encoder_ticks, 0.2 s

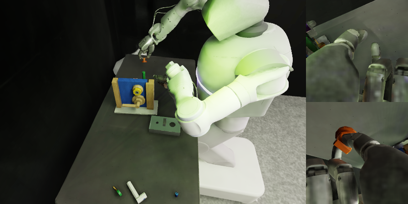R joints 123 -48 -85 74 -58 -22 27, 489 -417 105, 8 15 -99, -100 -1 -8, 10, tips -46 -82 194, -45 -99 194, -29 -73 101, -9 -76 96, 11 -84 87. L joints 73 -24 -5 105 108 -28 37, 394 -137 153, 73 -67 -10, -47 -40 -79, 18, tips -43 82 193, -43 109 193, -23 80 98, -2 81 92, 15 86 84. Camera 364 727 826, 4 -70 -72, -100 -5 0
3442,1502,1086,2887,1387,1798,2360,10,-46,-82,194,-45,-99,194,-29,-73,101,-9,-76,96,11,-84,87,2882,1771,1988,3246,3281,1729,2474,18,-43,82,193,-43,109,193,-23,80,98,-2,81,92,15,86,84

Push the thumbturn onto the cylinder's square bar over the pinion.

3441,1486,1109,2894,1382,1810,2364,0,-46,-82,194,-44,-98,193,-29,-73,101,-9,-77,96,11,-84,87,2906,1775,1964,3245,3297,1748,2466,20,-42,83,193,-43,109,193,-23,80,98,-2,81,92,15,86,84
